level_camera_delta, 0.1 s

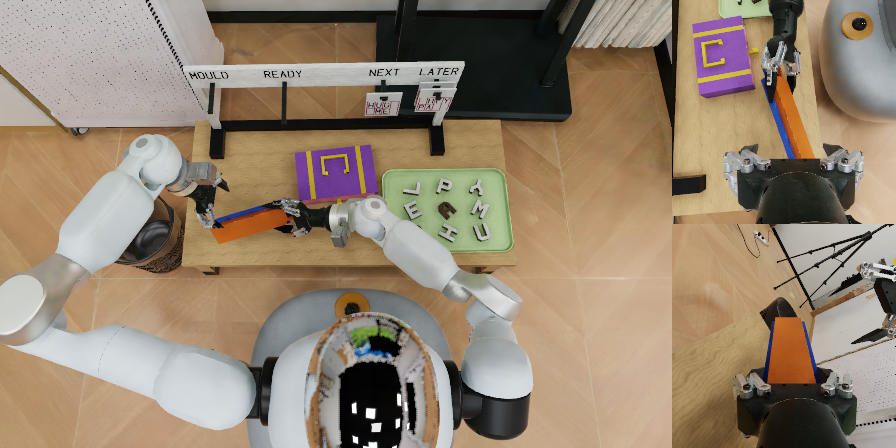R -190 1235 400, -94 33 12, -23 -84 49, 78. L -287 1144 392, 26 97 -2, -7 0 -100, 97. Camera 1584, -1 96 29, 100 1 0

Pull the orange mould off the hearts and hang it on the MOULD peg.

R492533494453515501487 L504524498500500506496
